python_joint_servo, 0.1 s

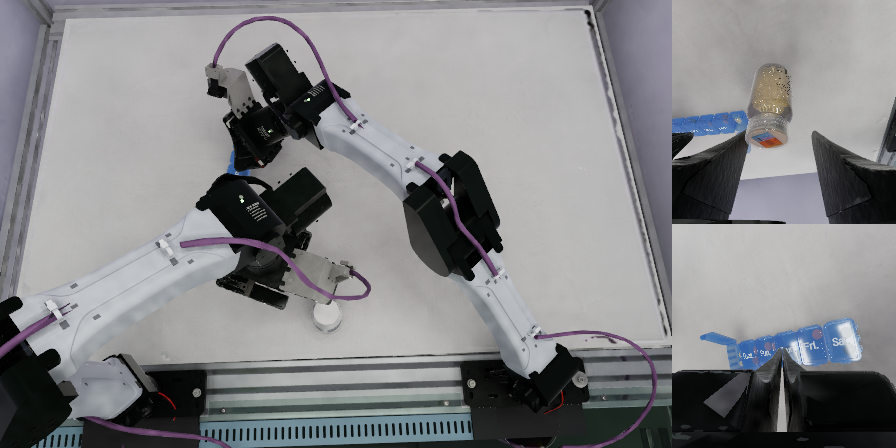R joints 41 147 127 -31 -38 0, 382 160 43, -3 79 -61, 81 -34 -48, 0. L joints -50 93 69 -67 -1 62, 195 128 89, 1 3 -100, -93 37 0, 64. Camera 30 1 795, 30 -1 -95, -3 -100 0
right.servo_j([0.707, 2.564, 2.218, -0.548, -0.665, -0.008])
right.gripper.move(0.000)
left.servo_j([-0.874, 1.615, 1.202, -1.162, -0.014, 1.077])
left.gripper.move(0.064)

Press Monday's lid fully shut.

right.servo_j([0.706, 2.531, 2.124, -0.463, -0.666, -0.008])
left.servo_j([-0.868, 1.609, 1.307, -1.280, -0.008, 1.074])
left.gripper.move(0.066)
